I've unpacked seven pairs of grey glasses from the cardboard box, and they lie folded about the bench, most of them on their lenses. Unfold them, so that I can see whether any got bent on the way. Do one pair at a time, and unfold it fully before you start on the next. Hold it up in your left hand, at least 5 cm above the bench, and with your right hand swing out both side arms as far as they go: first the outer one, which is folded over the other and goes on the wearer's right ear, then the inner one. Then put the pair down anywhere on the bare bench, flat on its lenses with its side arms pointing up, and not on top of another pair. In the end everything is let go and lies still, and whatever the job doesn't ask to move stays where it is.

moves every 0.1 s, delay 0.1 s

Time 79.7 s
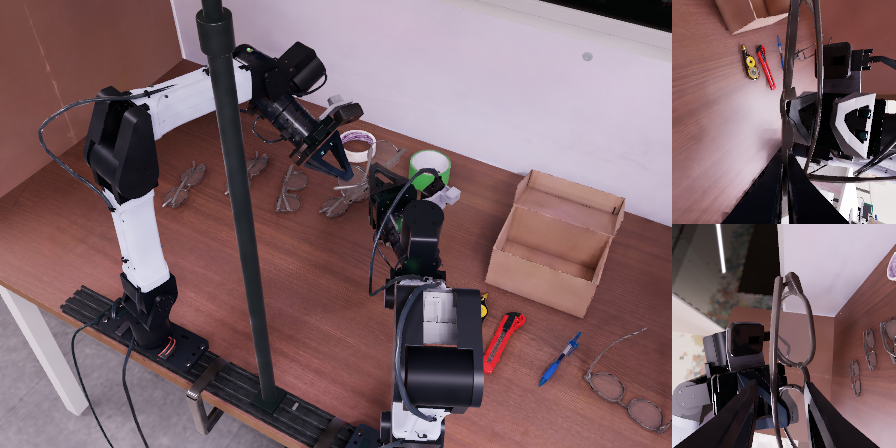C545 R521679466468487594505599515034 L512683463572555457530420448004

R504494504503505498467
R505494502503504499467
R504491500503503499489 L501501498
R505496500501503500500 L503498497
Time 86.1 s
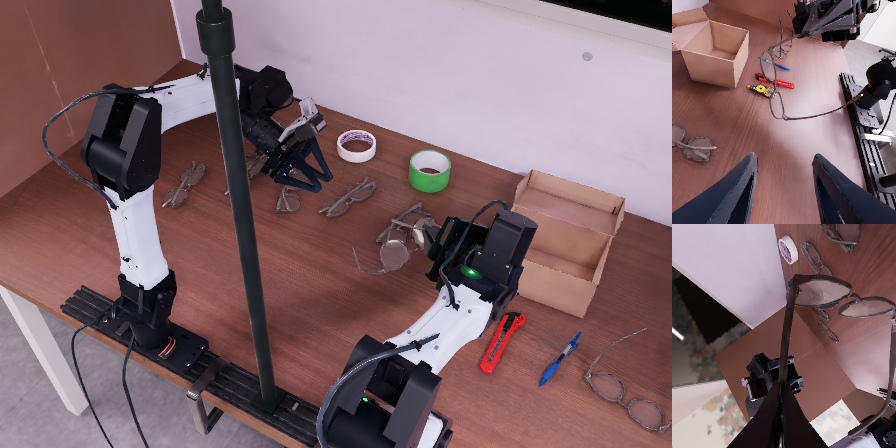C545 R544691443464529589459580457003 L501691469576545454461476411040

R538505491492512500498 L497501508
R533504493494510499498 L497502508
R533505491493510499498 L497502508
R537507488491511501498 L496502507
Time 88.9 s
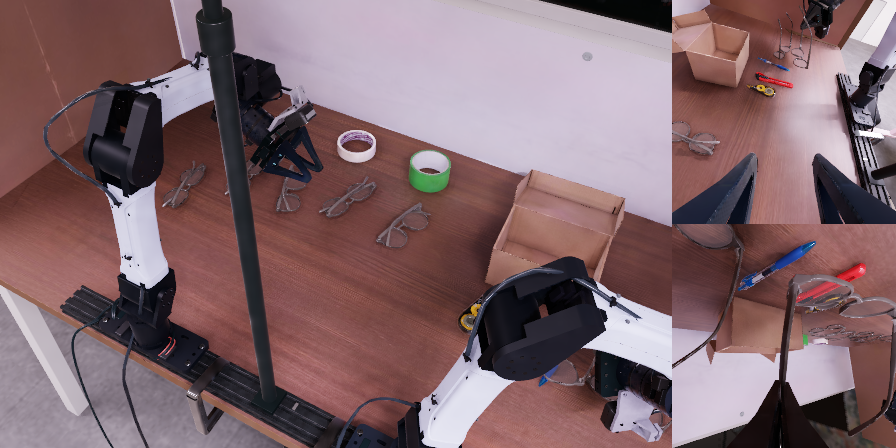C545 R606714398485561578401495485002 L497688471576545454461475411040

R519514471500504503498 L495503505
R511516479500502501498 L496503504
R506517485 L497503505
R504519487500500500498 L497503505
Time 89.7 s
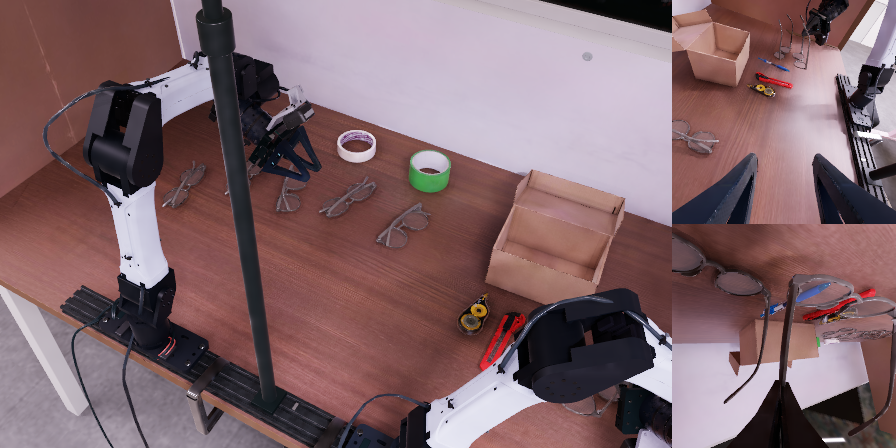C545 R612724391486559580401489490002 L496688471576545453462473412040

R500513491 L498503505
R501514491499499498498 L498503506
R501515492 L498503506
R499512492 L498503506
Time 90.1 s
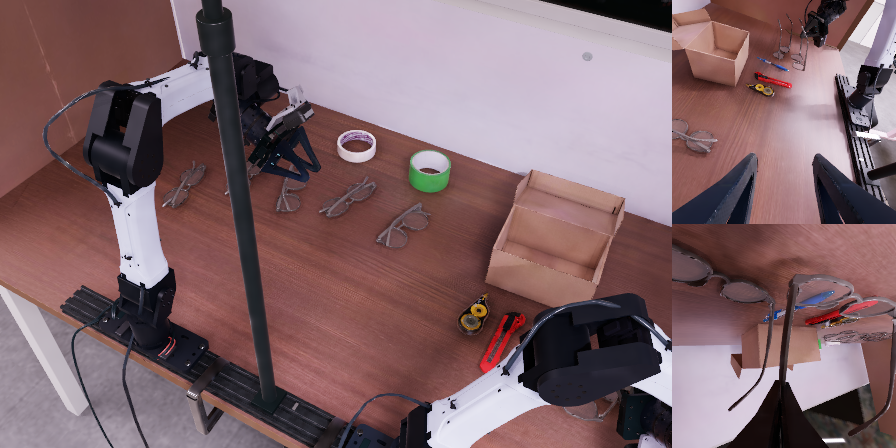C545 R614726390487559580401492490002 L496688470576545453462473412040

R497509492 L498503506
R496508492 L498503506
R496508492 L498503506
R496508492 L498503506
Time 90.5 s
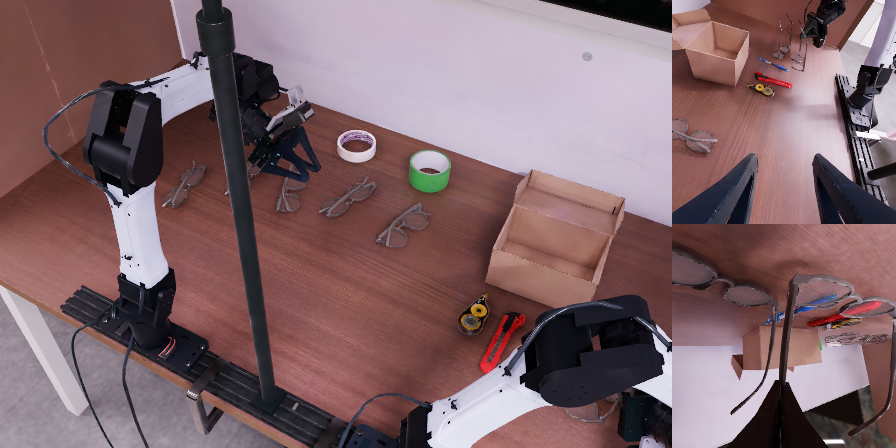C545 R614726390487559580401492490002 L496688471576545453462473412040

R496508493 L499503504
R496508493 L499502502
R496508492
R496507493
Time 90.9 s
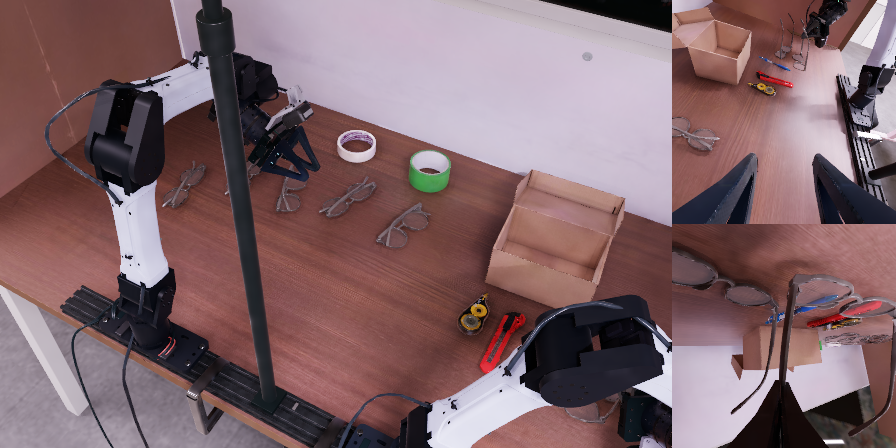C545 R614726390487559580401492490002 L496688472577545454463473411040

R496508492
R496508493
R496508493
R496507493
R496508493
R496508493
R496507493
R496509493
R496510494
R496513494499501501499
R495516494
R493517494
R493516494499501503498
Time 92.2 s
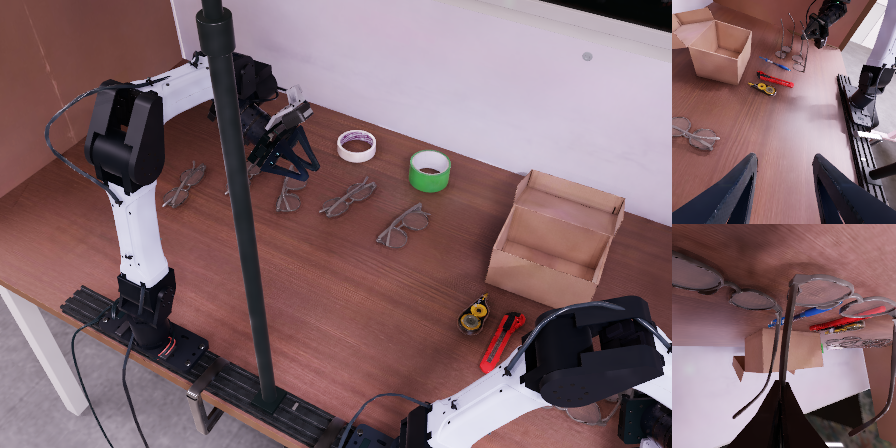C545 R615728390489560579401494490002 L496688472577545454463472411040

R493515494499501503498
R493513494499501503499
R495508497500500502498
R498503500
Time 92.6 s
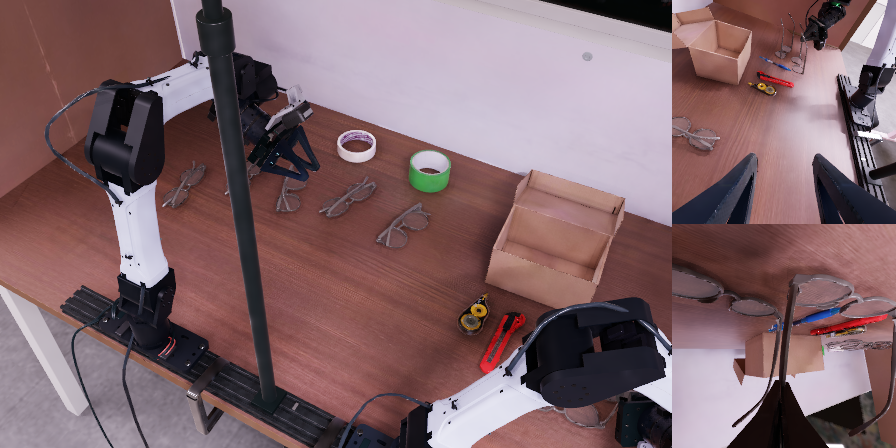C545 R614730390489560579401494491002 L496688472577545454463473411040

R498503500501499501540
R498503499501500501540
R498503498500499501527
R498504497
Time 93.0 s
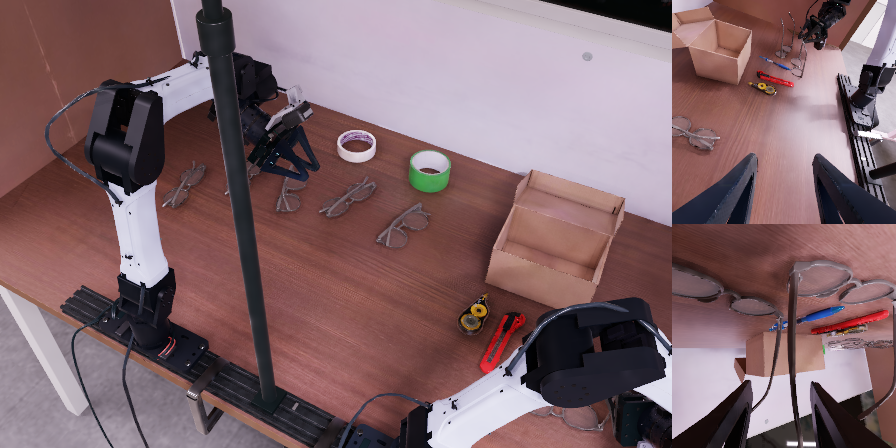C545 R615730390490559580401494492043 L496688472577545454463473411040

R498504497
R498504497
R499503491
R499502485498499500500
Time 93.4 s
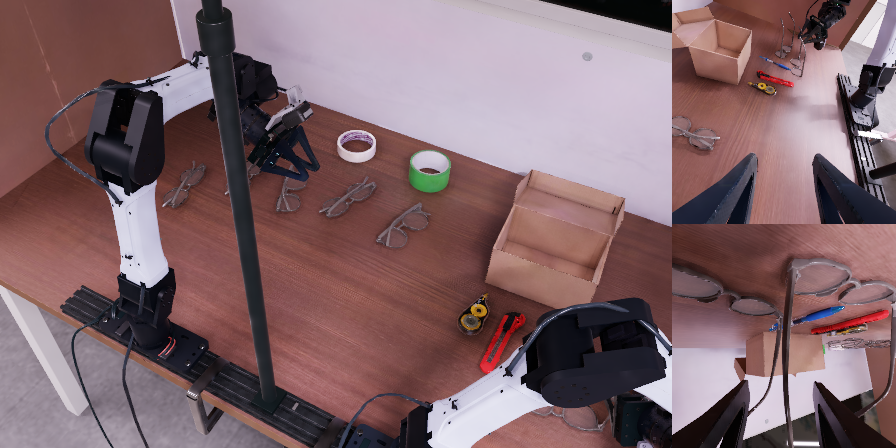C545 R614730390489559580401493491045 L496688472577545454463473411040

R502494480498498498500
R504487473497498497500
R503471490495491492500
R499459510493483488500
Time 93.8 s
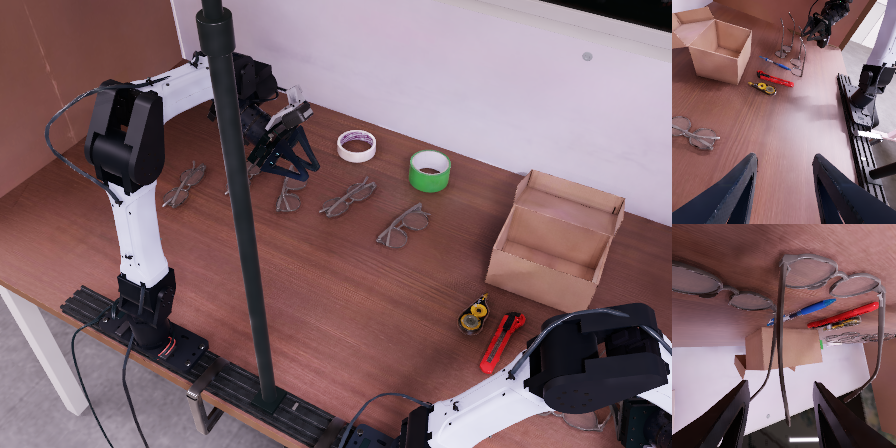C545 R615725386487559580401491491045 L496688472577545454463473411040

R491454530492478486500
R486450544491476483500
R482457541492478484500
R482465533492481486500
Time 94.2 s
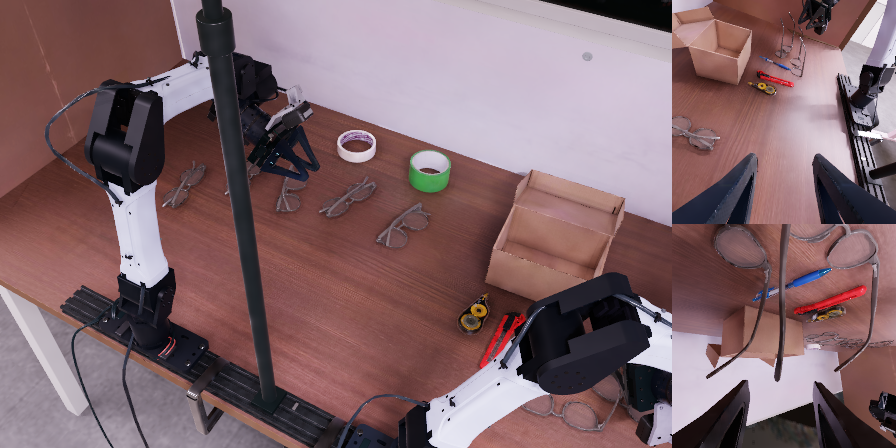C545 R611711400476565572405501468045 L496688472577545454463473411040

R484474524493485489500
R482478523493485489500
R480478525493484488500
R482479521494486489500
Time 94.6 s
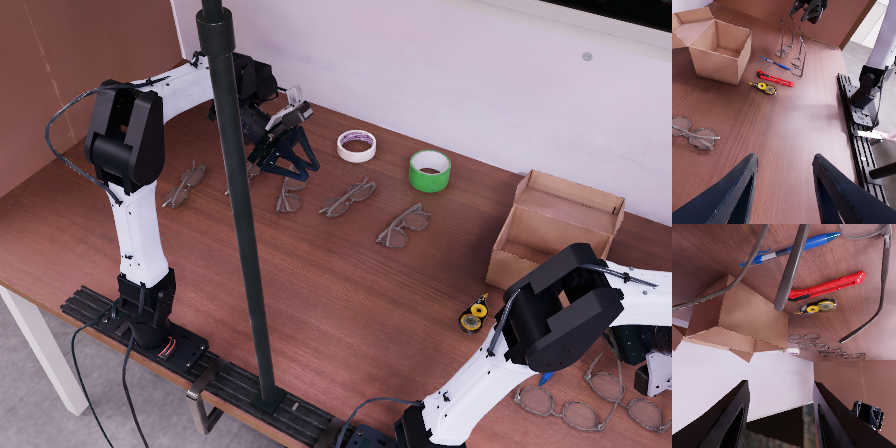C545 R606706411469570565413507451045 L496688472577545454463473411040

R482480522494484487500
R480482523494482486500
R484485516495486488500
R483487516495484488500
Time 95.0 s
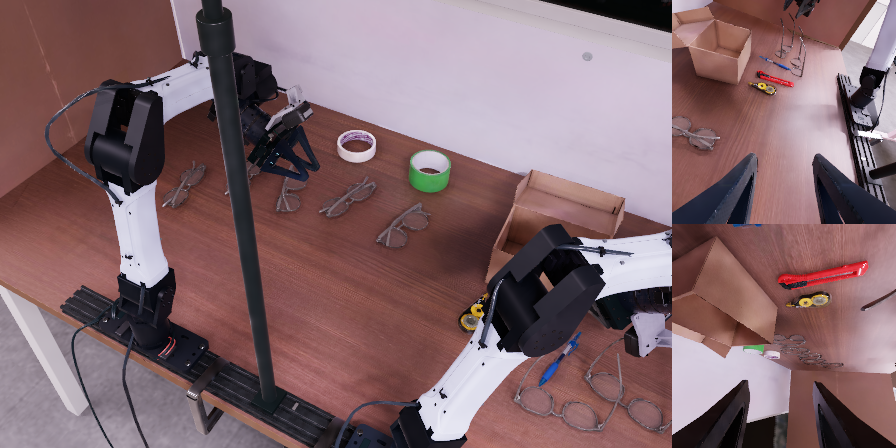C545 R599702421465575556424512436045 L496688472577545454463473411040

R483490518494482486500
R483497524494478485500
R484504527493477486500
R487508525493477485500
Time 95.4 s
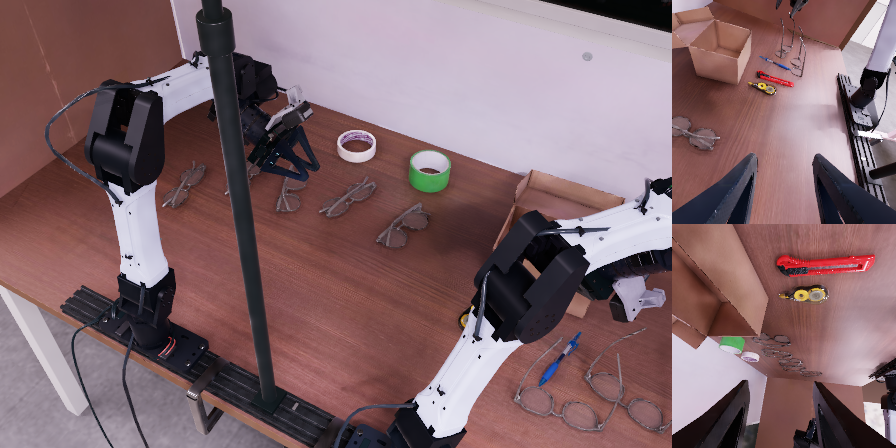C545 R593700431462580546439516422045 L496688472577545454463473411040

R489512524493478485500
R488514523493477485491
R490513524494477484491
R491514524495477483495
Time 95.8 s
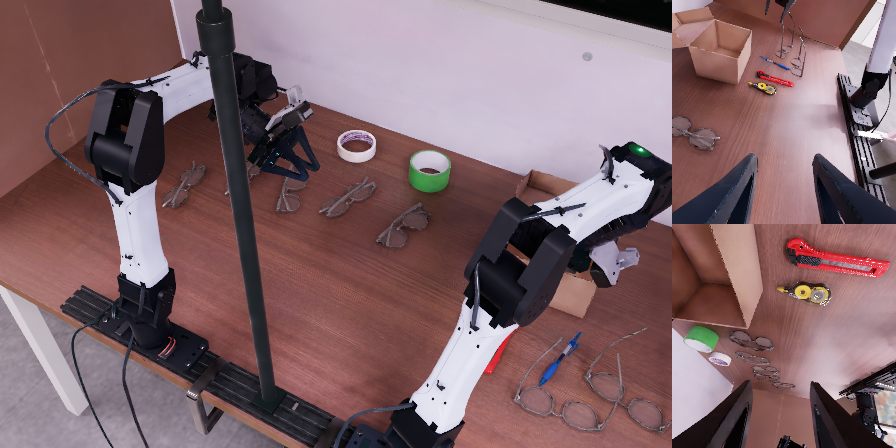C545 R586703441462586533461518410037 L496688472577545454463473411040

R492515525495477483500
R492516525495478483500
R493516526495478482500
R492516526495477482500
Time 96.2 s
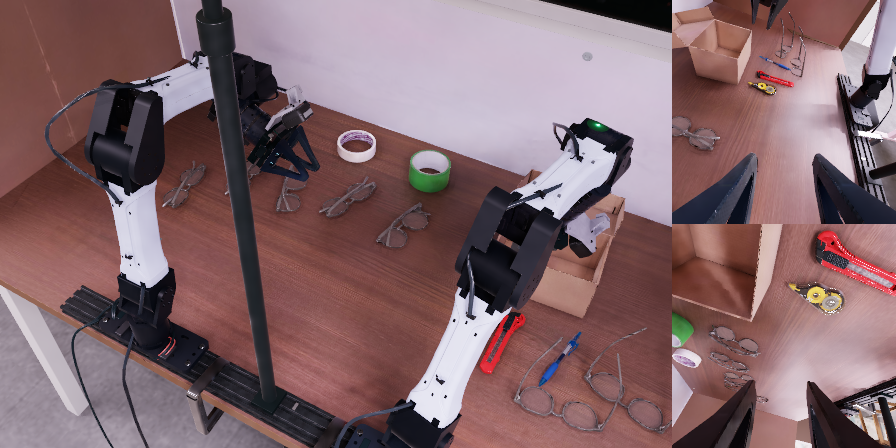C545 R580707451468592523485519403036 L496688472577545454463473411040

R492516527496477482500
R492517528497478481500
R491517529497478480500
R490516529498478480500
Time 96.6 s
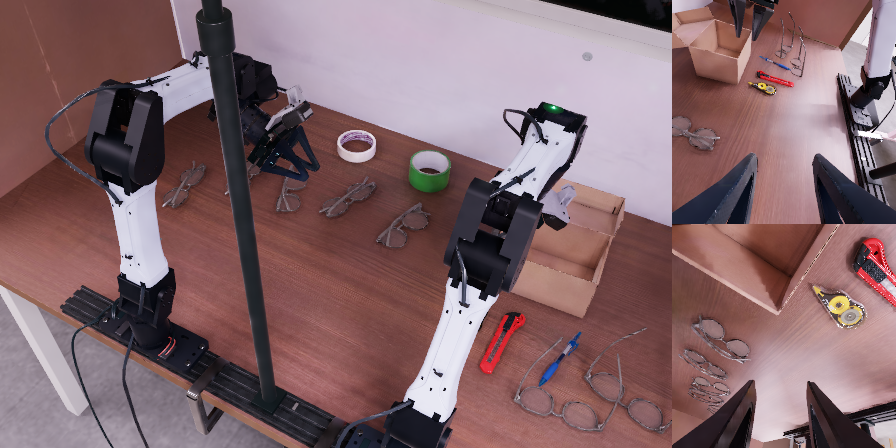C545 R574711461475596516507519402036 L496688472577545454463473411040

R490516530498479480500
R498511520498485484500
R497511520499486484500
R495511524500485483500
